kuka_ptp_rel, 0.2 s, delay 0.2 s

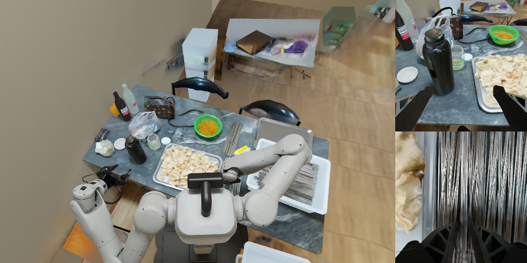R joints -162 48 126 -133 166 -15 -49, 248 -140 47, 9 1 -100, -26 -96 -3, 17. L joints 132 -65 -165 -129 -17 50 -79, 256 404 275, 75 -31 -58, -36 -93 3, 82. Camera -190 25 1287, 55 -1 -84, -3 -100 -1

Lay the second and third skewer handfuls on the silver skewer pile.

R: PTP_REL {A1 4.22, A2 -2.75, A3 0.07, A4 0.14, A5 0.09, A6 7.33, A7 -0.56}
R: GRIP(15.6)
